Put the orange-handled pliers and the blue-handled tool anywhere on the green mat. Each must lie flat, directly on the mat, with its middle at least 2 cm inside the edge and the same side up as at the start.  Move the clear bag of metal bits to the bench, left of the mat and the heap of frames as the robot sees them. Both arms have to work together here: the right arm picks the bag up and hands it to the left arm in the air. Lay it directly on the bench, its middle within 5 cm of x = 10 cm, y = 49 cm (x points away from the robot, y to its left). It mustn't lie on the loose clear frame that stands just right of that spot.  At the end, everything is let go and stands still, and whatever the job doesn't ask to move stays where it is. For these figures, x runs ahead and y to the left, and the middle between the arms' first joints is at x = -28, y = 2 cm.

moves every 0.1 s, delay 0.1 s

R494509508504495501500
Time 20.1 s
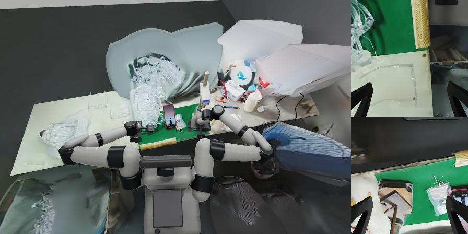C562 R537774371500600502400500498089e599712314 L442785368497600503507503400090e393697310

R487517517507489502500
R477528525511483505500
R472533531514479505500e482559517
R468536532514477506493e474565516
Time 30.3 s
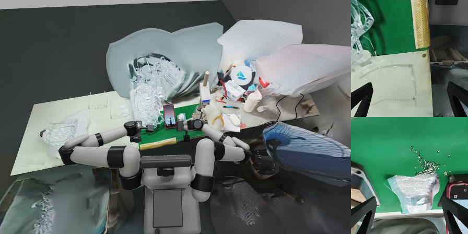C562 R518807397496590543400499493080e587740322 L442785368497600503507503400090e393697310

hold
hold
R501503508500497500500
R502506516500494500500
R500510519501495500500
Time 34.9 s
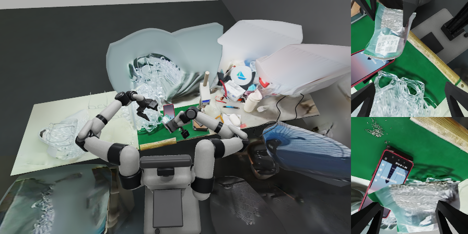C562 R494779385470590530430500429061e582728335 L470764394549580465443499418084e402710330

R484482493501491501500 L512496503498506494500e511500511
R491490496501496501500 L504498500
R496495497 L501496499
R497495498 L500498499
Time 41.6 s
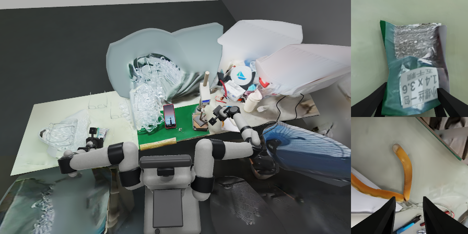C562 R580807414497596526432479570033e593720323 L369817375504577564600500494051e389707302

L495500498
L495499498
L498500498
L499500499
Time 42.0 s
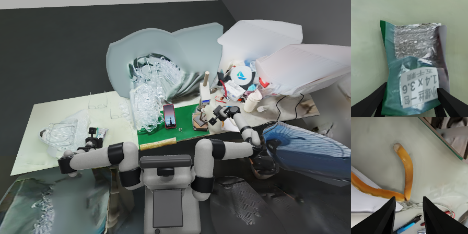C562 R580807414497596526432479570033e593720323 L368817375503576564600501494051e389707302

L499501498
L500501498
hold
hold
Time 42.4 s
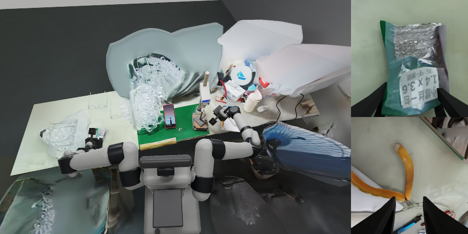C562 R580807414497596526432479570033e593720323 L368817375503577564600501494051e389707302

hold
hold
R499508502 L500499501501500500522
R499517503 L500500501500500500522
R495522504 L500501499500500500513
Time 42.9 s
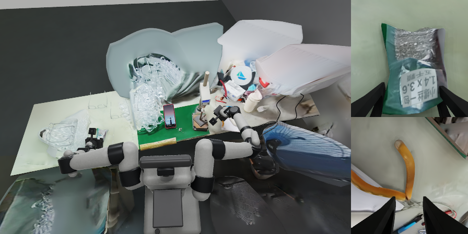C562 R582809415498596527432479570033e592722324 L368817375503576565600501494071e389707302

R492523504
R494515505 L500489494
R496510503 L500476489
R497506503 L496462484
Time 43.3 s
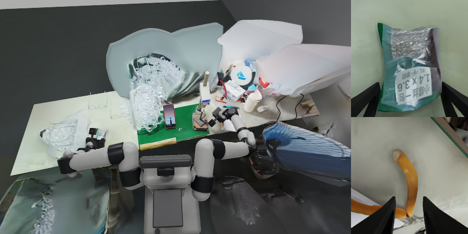C562 R580816416497597526432479570033e590727326 L371814373505576564600499493072e389703299

R497506503 L491455484
R496505502 L493461484
R496504502 L495468487
R498503502500500501492 L497483492
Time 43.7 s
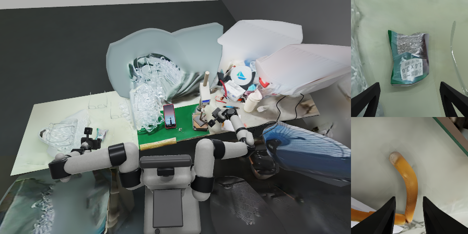C562 R580818417497597526432479570033e589729327 L369799367504576565600501493072e390692293

R498502502500500500492 L497494497
R497501501500500500485 L499500498
R496501501500500501485
R497501500500499501488 L499501498
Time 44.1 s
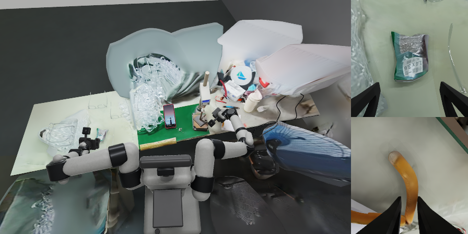C562 R580819417497597526432479570013e588730327 L369797367503576565600501494072e391689291

R498501500500500500491 L499501498
R498501500500500500495
R498500500500500500495
R498500500500500500495
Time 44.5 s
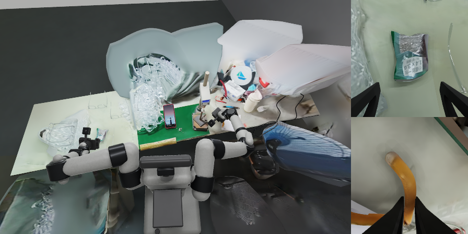C562 R580818417497596526432479570013e588730327 L369797366503576565600501494072e391689291

hold
hold
hold
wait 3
R500489498
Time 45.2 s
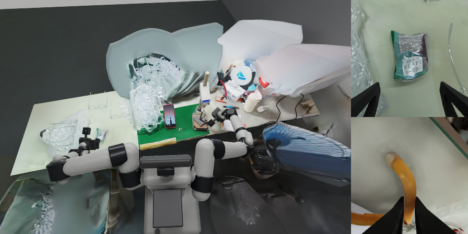C562 R580818417497596526432479570013e589728327 L369797366503576565600501494072e391689291

R500479495
R499469481498501498490
R501462470497503495490
R490465461496503495490
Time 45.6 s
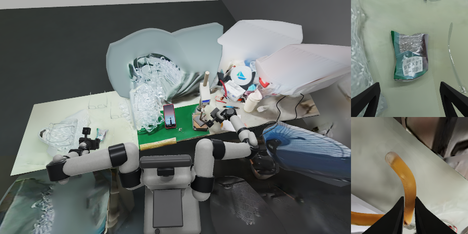C562 R575810410497597523432481571013e593721322 L369797366503576565600501494072e391689291

R482472458496503495490
R470484460497502496490
R462490466498502497490
R455493475500502499490
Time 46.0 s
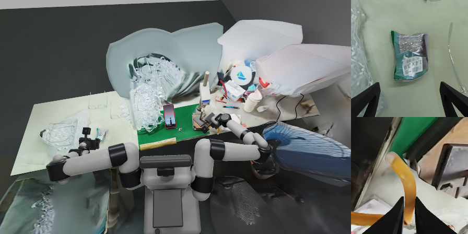C562 R562803392503598519434488574013e597710315 L369797366503576565600501494072e391689291

R449493483
R447494495503501500490
R441496503504500502490
R441500514505500504490
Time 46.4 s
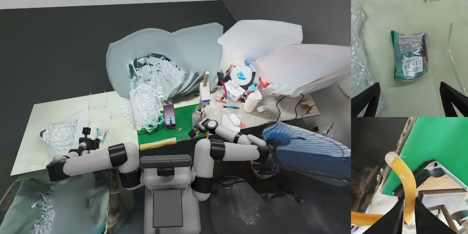C562 R540801388502597522435484575013e595715317 L369797366503576565600501494072e391689291

R445504520504500504490
R460510532502500502490
R471514540
R483516546
